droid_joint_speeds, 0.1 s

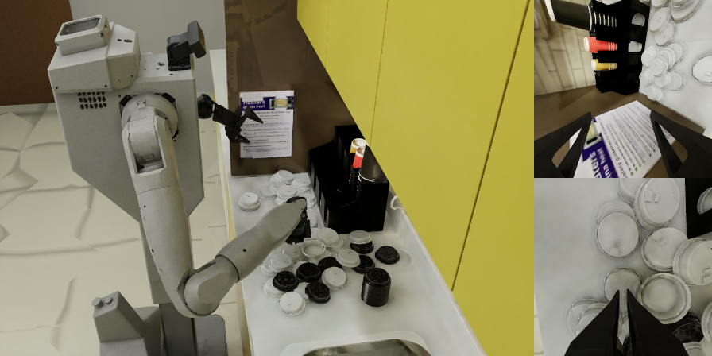R joints -11 -42 37 113 22 -44 72, 424 -116 58, 4 37 -93, 100 -9 0, 11. L joints -36 49 0 -158 -67 45 55, 335 232 300, 84 0 -55, -55 0 -84, 89. Camera 126 -1529 1305, 12 82 -56, 99 -15 0

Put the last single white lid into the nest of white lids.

[0.06, 0.06, 0.03, -0.14, 0.01, 0.10, -0.11, 0.89, 0.00, 0.00, 0.00, 0.00, 0.00, 0.00, 0.00, 0.01]
